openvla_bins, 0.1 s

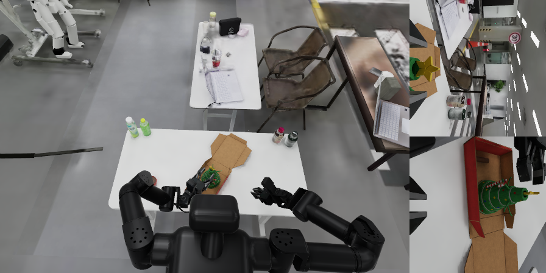R 270 303 1263, -57 3 82, 60 -66 44, 15. L 20 204 1313, 61 -65 46, 80 51 -33, 55. Camera 1376, 1 -55 -84

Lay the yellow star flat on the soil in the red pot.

128 128 128 128 128 128 38 130 126 129 127 129 129 134
